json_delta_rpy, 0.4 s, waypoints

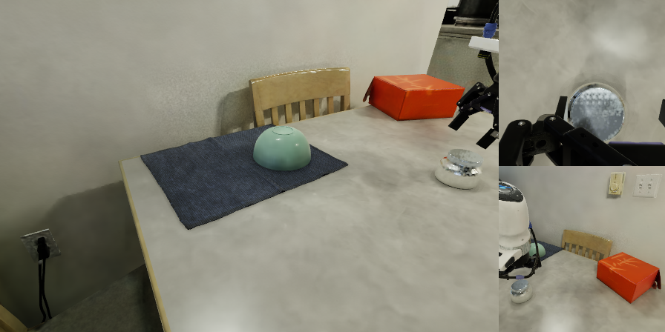R 523 -26 102, 22 39 -90, 87 -50 0, 87. Camera 261 637 356, 76 -41 -51, -48 -88 -1

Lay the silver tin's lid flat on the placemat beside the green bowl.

{"arm": {"position": {"x": -12.6, "y": -3.1, "z": 7.0}, "rotation": {"roll": -1.3, "pitch": 0.3, "yaw": -0.5}}}
